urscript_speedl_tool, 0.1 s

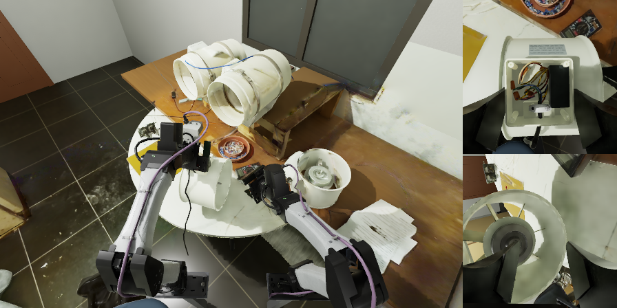R 39 726 446, -41 56 72, 45 81 -37, 61. L -130 609 475, 30 66 69, 94 -9 -33, 81. Camera 889, -1 77 64, 100 2 0

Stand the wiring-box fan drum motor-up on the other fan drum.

speedl(in_tool([-0.087, 0.060, 0.086, 0.27, -0.06, 0.46]), a=5) # right
rq_move(79) # right
speedl(in_tool([-0.007, -0.007, -0.012, 0.34, 0.00, -0.18]), a=5) # left
rq_move(137) # left
